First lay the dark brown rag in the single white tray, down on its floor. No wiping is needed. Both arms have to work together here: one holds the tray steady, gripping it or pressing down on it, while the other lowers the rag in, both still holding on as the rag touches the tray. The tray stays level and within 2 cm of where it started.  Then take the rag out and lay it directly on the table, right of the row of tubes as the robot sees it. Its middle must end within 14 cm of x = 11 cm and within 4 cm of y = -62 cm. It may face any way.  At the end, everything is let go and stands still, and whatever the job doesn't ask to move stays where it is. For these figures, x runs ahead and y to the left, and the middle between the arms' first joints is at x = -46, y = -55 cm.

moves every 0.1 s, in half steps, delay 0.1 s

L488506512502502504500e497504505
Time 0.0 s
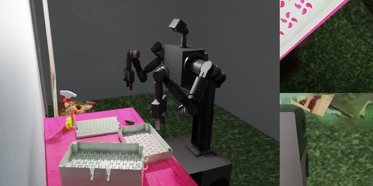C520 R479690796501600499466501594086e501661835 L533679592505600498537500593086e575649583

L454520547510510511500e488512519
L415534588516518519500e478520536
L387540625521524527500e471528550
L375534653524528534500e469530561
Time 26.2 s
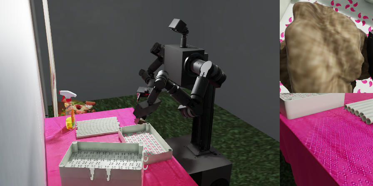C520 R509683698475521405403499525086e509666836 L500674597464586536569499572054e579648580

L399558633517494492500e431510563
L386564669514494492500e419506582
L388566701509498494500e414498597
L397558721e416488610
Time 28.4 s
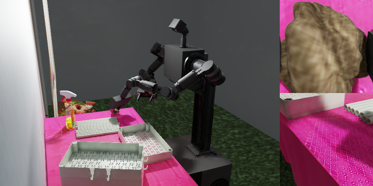C520 R509683698475521405403499525086e509666836 L454702697458582539570501572053e545641634

L500512500
L501510503
L502510501
L500504500500502500534
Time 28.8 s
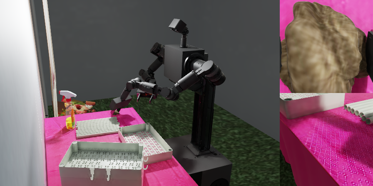C520 R509683698475521405403499525086e509666836 L454705697458582540570501572053e546642634

L500500500500502500534
L500486500500500500512
L500476500
L500472500
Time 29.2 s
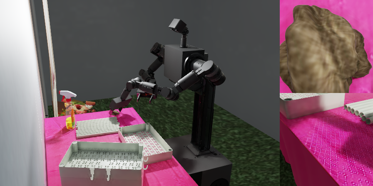C520 R509683698475521405403499525086e509666836 L455703697459582540570501571086e546642634

L500472500
L502474497
L504474493
L505476491
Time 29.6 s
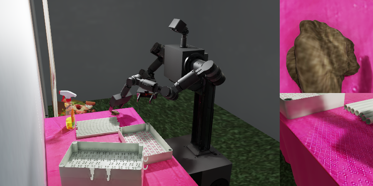C520 R509683698475521405403499525086e509666836 L455697697459582540570501571086e545641633

L506476494
L506474494
L507474493
L503484495
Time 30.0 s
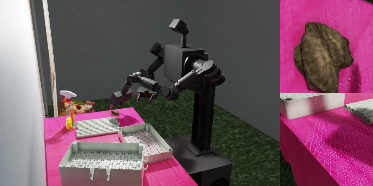C520 R509683698475521405403499525086e509666836 L456692696459582540570501571086e545640630

L501496498
hold
hold
hold
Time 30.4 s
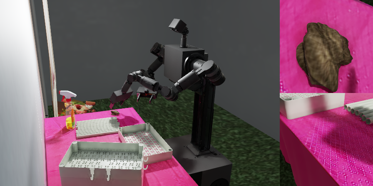C520 R509683698475521405403499525086e509666836 L457690695458582540570501571086e545640630

hold
hold
hold
hold
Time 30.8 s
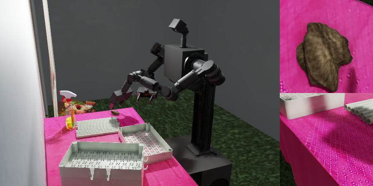C520 R509683698475521405403499525086e509666836 L457690695458582540570501571086e545640630

hold
hold
hold
hold
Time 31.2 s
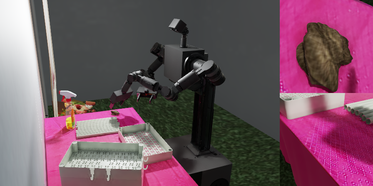C520 R509683698475521405403499525086e509666836 L457690695458582540570501571086e545640630

hold
hold
hold
hold
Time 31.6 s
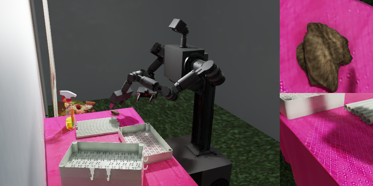C520 R509683698475521405403499525086e509666836 L457690695458582540570501571086e545640630

done
